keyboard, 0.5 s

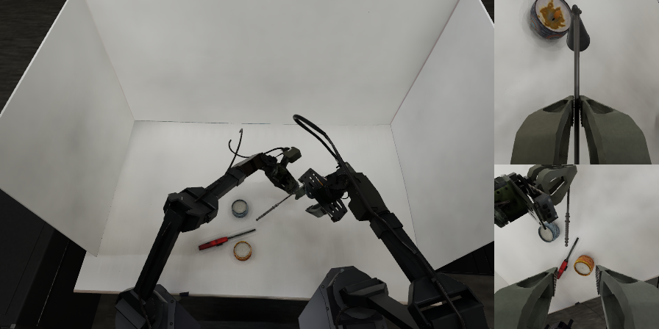R 146 805 363, -37 91 18, 63 39 -68, 39. L 156 970 485, 63 76 -13, 45 -50 -74, 5. Camera 1067, -2 85 53, 100 2 0

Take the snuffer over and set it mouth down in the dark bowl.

R> r1 w1 L> d18 f18 w22 i21 e7 j6 x5
